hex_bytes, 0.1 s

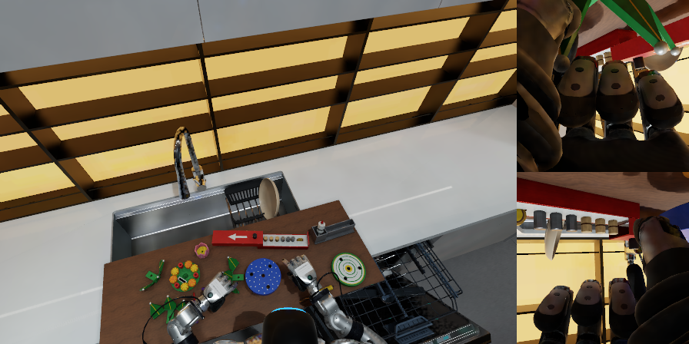R 93 940 327, -56 75 37, 38 62 -69, 33, tips 11 -84 145, 9 -128 144, 12 -90 92, 28 -90 92, 44 -95 87. L -107 977 272, 26 89 37, 70 -44 56, 4, tips -4 104 130, -7 119 129, 0 97 84, 14 99 85, 28 102 82. Camera 1038, -1 78 63, 100 1 0

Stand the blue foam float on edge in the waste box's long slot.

7858377D38838327828DE800800800800800800800800800800800800800800800800800800800800800FFF800800800800800800800800800800800800800800800
